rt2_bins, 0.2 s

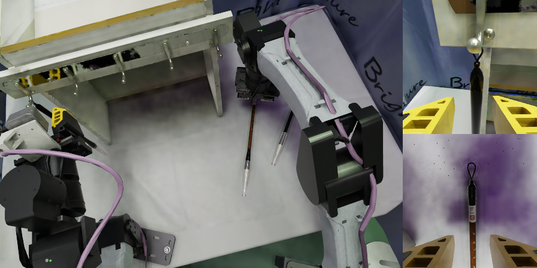R 409 -3 55, 9 1 -100, 5 -100 0, 31. L 192 356 279, 82 57 -8, 57 -82 0, 32. Camera 60 -6 719, 31 17 -93, 20 -97 -11

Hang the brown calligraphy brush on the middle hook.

0 128 128 128 128 128 128 169 119 123 127 126 134 128 169
